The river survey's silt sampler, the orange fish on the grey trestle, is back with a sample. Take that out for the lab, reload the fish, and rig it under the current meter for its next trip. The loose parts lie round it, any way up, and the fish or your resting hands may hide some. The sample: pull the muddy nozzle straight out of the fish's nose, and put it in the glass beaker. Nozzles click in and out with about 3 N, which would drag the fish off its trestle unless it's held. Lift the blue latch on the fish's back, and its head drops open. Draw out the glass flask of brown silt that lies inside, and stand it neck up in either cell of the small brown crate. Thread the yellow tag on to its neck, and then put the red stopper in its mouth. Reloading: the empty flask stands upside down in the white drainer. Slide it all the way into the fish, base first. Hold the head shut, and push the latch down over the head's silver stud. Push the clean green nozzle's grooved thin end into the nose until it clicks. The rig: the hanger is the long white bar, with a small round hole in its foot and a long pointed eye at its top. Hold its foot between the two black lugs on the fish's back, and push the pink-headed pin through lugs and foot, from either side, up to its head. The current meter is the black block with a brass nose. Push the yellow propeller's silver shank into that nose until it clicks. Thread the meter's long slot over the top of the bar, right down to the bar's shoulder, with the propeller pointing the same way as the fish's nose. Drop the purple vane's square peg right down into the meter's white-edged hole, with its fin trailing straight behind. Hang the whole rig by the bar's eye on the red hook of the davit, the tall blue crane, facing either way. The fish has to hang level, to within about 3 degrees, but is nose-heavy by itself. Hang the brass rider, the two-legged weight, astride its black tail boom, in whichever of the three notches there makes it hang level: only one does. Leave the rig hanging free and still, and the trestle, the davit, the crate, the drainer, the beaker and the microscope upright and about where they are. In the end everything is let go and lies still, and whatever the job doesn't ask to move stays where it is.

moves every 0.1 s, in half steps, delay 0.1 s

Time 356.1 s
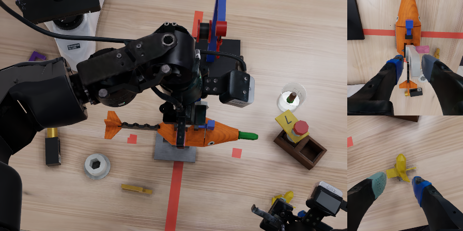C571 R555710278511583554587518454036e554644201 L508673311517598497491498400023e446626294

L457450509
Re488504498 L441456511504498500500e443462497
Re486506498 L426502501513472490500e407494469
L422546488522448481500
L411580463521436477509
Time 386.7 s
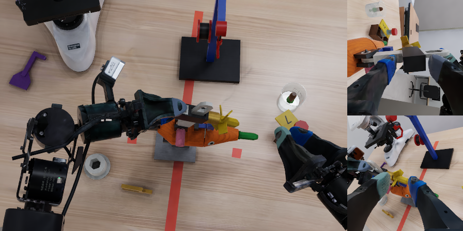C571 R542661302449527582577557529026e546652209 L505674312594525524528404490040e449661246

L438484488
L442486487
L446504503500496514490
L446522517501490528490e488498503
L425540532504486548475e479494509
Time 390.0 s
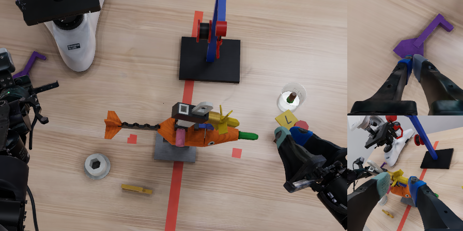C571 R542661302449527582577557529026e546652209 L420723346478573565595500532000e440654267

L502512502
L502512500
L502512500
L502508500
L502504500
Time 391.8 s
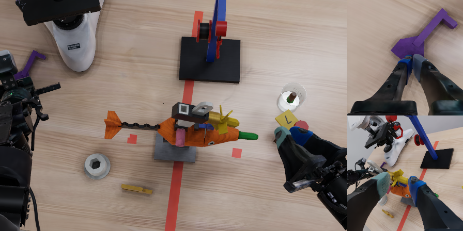C571 R542661302449527582577557529026e546652209 L420725346479573565595499532000e441652270

L499504492
L498502484
L500502472
L503502463
L509504461
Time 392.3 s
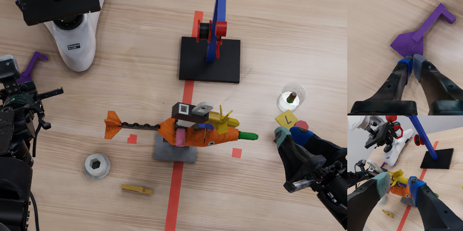C571 R542661302449527582577557529026e546652209 L422725342480573566595499530000e441655264

L511502460
L510496465
L510496465
L510498467
L508498471
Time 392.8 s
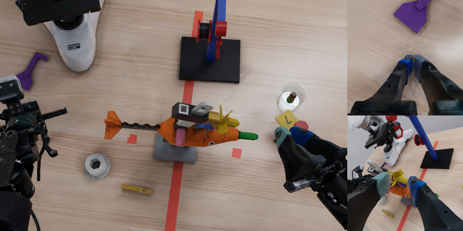C571 R542661302449527582577557529026e546652209 L425726332479573565595500530000e439658252

L505496479
L504498483
L502498486
L502498488
L500496488
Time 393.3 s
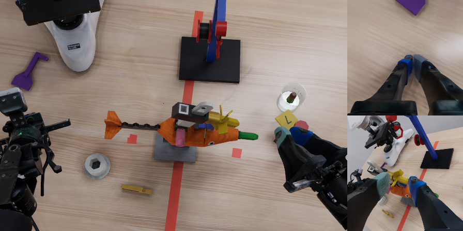C571 R542661302449527582577557529026e546652209 L426726327479573565595500530000e439659246

L499496494
L499498492
L501498490
L501500492
hold
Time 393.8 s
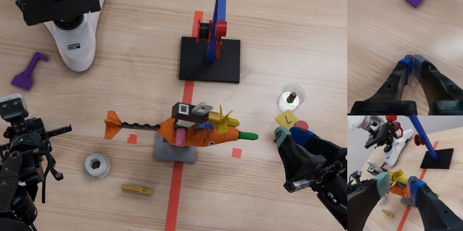C571 R542661302449527582577557529026e546652209 L427726324480573565595500530000e439659244

L496496502
L496496502
L496496502
L496498502
hold
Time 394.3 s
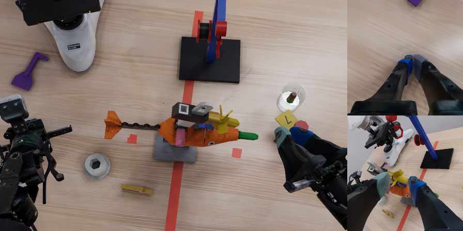C571 R542661302449527582577557529026e546652209 L427726325479573565595500531000e439659245

hold
L489482528
L483466555
L478466569
L483480561
L489496542
L495500523
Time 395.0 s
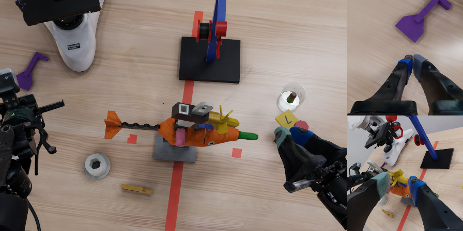C571 R542661302449527582577557529026e546652209 L424721336479573565595499532000e438658253

L497502521
L497506521
L497504525
L499502520
L500502516
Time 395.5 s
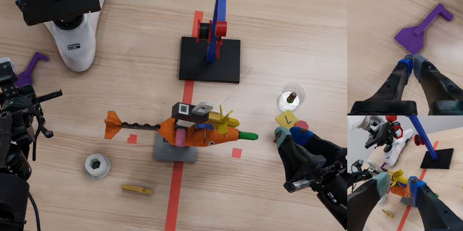C571 R542661302449527582577557529026e546652209 L422722342479573565594499533000e439656260

L500504516
L498502518
L502502516
L503502510
L505502505
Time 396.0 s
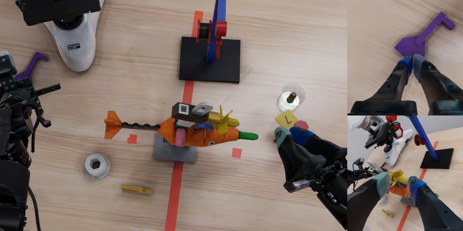C571 R542661302449527582577557529026e546652209 L421722345478573565594499533000e440655265

L504500503
L504498503
L506498503
L504500501
L504500501
hold
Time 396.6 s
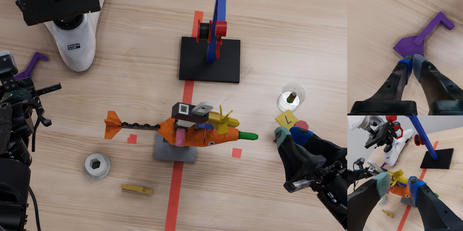C571 R542661302449527582577557529026e546652209 L421723345479573565595499532000e440654266

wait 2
L500508504
L501516506
L500518500
L498516496
L498514498
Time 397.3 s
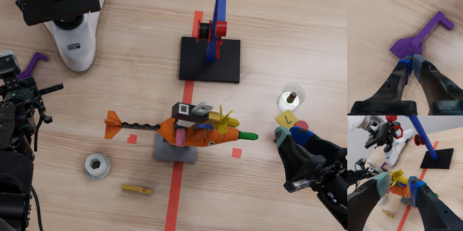C571 R542661302449527582577557529026e546652209 L422725346479573565595499532000e442653269

L500512498
L501510494
L501510492
L499508488
L496508486
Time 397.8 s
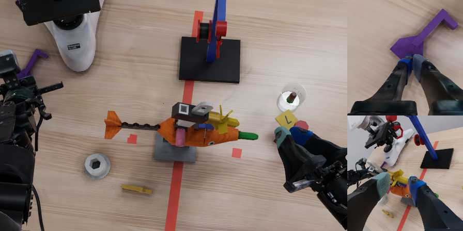C571 R542661302449527582577557529026e546652209 L422725347479571567595499531000e442652271

L496510480
L497508476
L499508474
L499508476
L497508476
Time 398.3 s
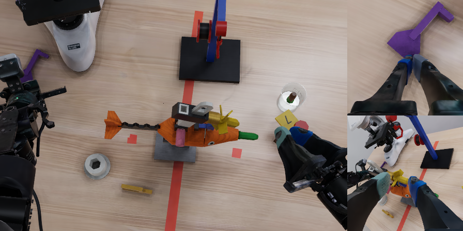C571 R542661302449527582577557529026e546652209 L424725345480572567596499530000e442654267

L497508478
L496506482
L495502489
L493502493
L493502493
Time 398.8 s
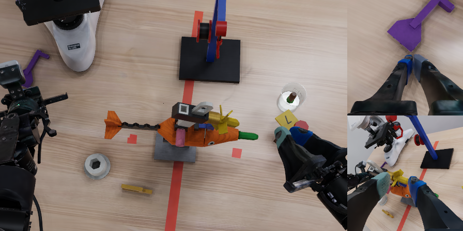C571 R542661302449527582577557529026e546652209 L424726342480573566596499530000e441656263

L493502495
L493502495
L491502495
L491502495
L493502495
L496502497
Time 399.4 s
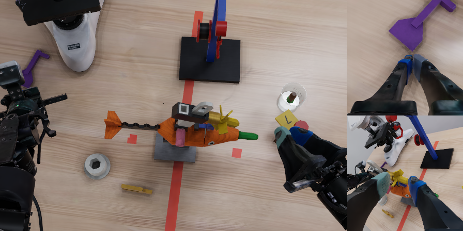C571 R542661302449527582577557529026e546652209 L423726341480573566595499530000e441656262

hold
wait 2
L501486494
L502472488
L527462476506524499514
L552460465510548499508
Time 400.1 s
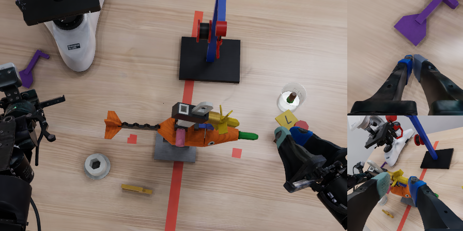C571 R542661302449527582577557529026e546652209 L424722338483572567596499526003e437656256

L574468444510570497509
L591472436512584497500
L592474432512588497512
L592476428512590497509
L588476427512590497513
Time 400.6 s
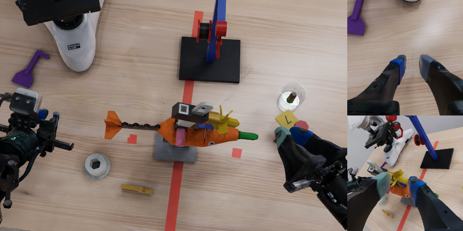C571 R542661302449527582577557529026e546652209 L445714323534565568590497457020e425652242

L587480423509588495509
L578488414505586493506
L571496406503586494500
L559502408503580496500e475474545
L555504410501576494500e482478551
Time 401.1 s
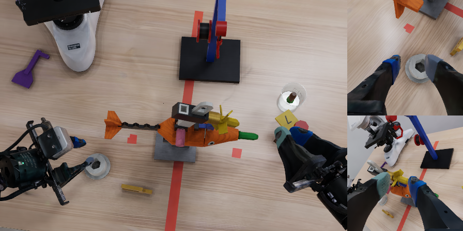C571 R542661302449527582577557529026e546652209 L465711300577558527534499406030e417646245

L539504429502560498500
L531500454502540498500
L515500476500522498500
L507498493498508498500e500496512
hold
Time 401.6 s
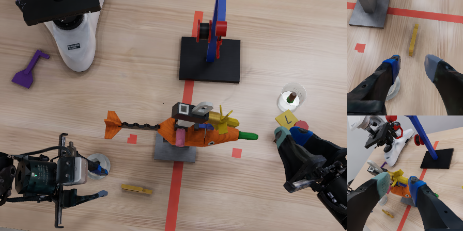C571 R542661302449527582577557529026e546652209 L472712289582557501502499400030e416644251

hold
hold
hold
L514512502
L524524501
L530526498
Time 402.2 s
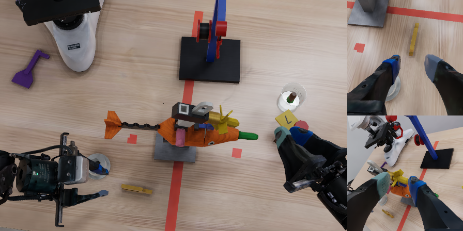C571 R542661302449527582577557529026e546652209 L473714289582557501502499400030e417644253

L522520499
L514514500e507500521
L512512500e503496524
L510512497
L508512499
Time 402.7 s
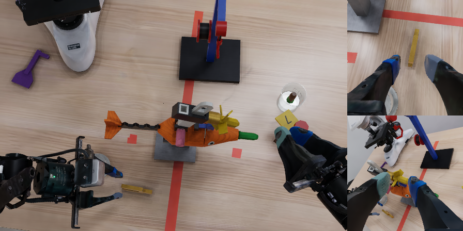C571 R542661302449527582577557529026e546652209 L477718289582557501501499400030e420647256

L514510500
L516510500
L512508500
L506506499e502496514
Le500494514
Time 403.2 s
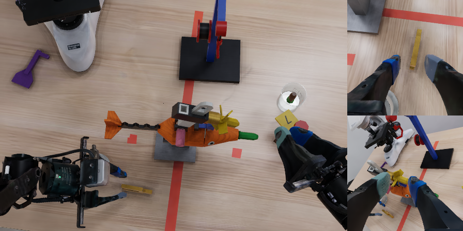C571 R542661302449527582577557529026e546652209 L480720289583556501502499400030e422648257

hold
L496502500
hold
hold
L502502500
L506504497
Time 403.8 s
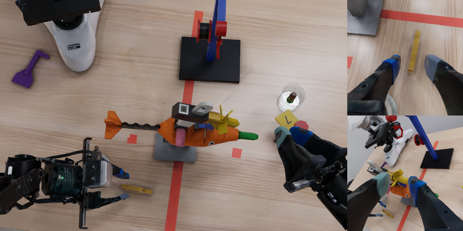C571 R542661302449527582577557529026e546652209 L480720289582557501501499400030e422647258

L506502497500500498469
L504502498500500498469
L504500498500500498484
L506500497500502498493
L506500497500502500493
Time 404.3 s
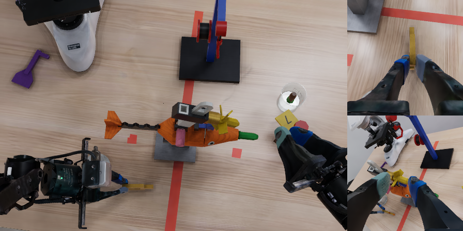C571 R542661302449527582577557529026e546652209 L480721289582557501502499400007e422647258

L506500497500500500493
hold
hold
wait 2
L496486497
L490470497
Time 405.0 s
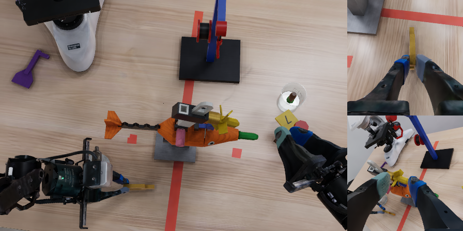C571 R542661302449527582577557529026e546652209 L481720288582557501501500400007e420645258

L476448503502500502493
L467434506502498504493
L437432526509494511493
L409438548517490522493e445418497
L401458577523478535493e458426503
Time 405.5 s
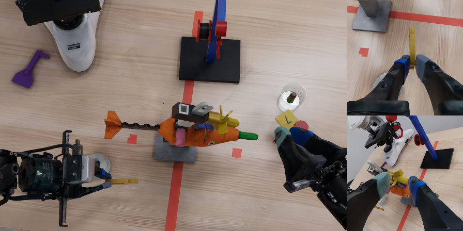C571 R542661302449527582577557529026e546652209 L467707293576565508506505400007e411636255

L411474596526472543493
L422486602526466547493
L425490612526462549493
L418492617527460553493
L418494619529460553493
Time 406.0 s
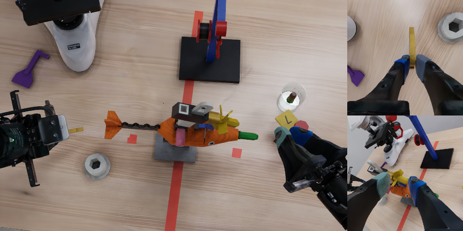C571 R542661302449527582577557529026e546652209 L445706315537585538525530408007e407628257

L420496617529462551493
L413498614527460553493
L415510597519472542493
L421522580510486529493
L430528551500494520493
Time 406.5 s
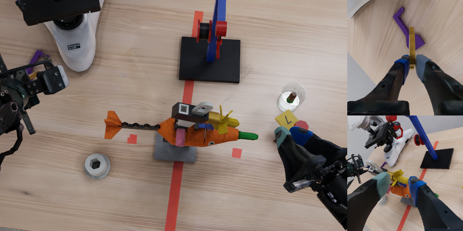C571 R542661302449527582577557529026e546652209 L423709344485579559529561426007e417638267

L442524533498498512493
L468512518
L483500508
L495494507
L499494504
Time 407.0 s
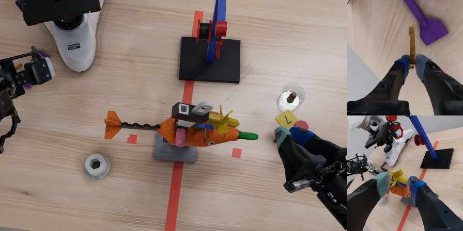C571 R542661302449527582577557529026e546652209 L416713347480579558527561425007e423640272

L499494504
L499496504
L499496504
L498496502
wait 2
L500506502
L500510504
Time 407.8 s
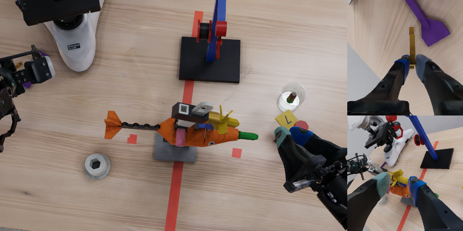C571 R542661302449527582577557529026e546652209 L416713348481579558526561426007e423640273

L499514504
L500514504
L497512504
L497512504
L496506500
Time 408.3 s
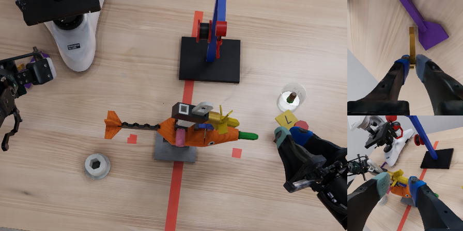C571 R542661302449527582577557529026e546652209 L416716349481579558526561425007e426641274

L498502496
L501502490
L502502486
L501502480
L506502481
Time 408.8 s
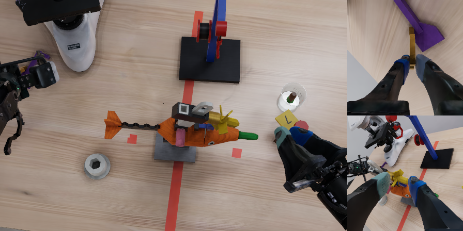C571 R542661302449527582577557529026e546652209 L418717347481579558525561425007e425642273

L511502476
L512502470
L514502468
L514502468
L514502468
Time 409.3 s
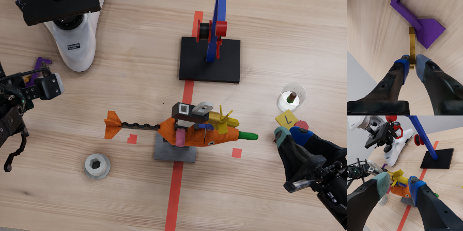C571 R542661302449527582577557529026e546652209 L421717340481579558525561425007e421642268

L512502470
L509502477
L508502481
L504502483
L504502483
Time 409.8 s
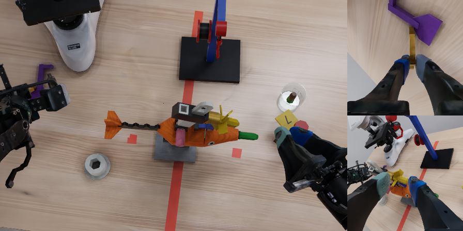C571 R542661302449527582577557529026e546652209 L424717336481579559525562425007e419641265

L504502483
L502502484
L502502484
L500502488
L499502494
